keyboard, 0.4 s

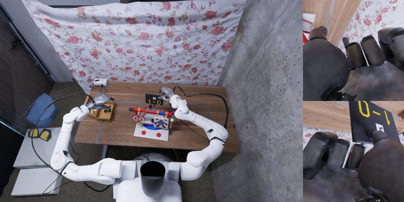R 43 1087 789, -48 87 11, -28 -4 -96, 5, tips -34 -154 230, -35 -167 230, -13 -139 139, 5 -144 129, 24 -149 124. L -341 1106 739, 17 90 39, 36 -43 83, 41, tips -59 143 226, -58 192 226, -25 148 130, -6 152 122, 13 163 111. Camera 1426, -1 82 57, 100 1 0

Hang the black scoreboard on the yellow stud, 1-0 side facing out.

R> d1 w6 x5 L> z3
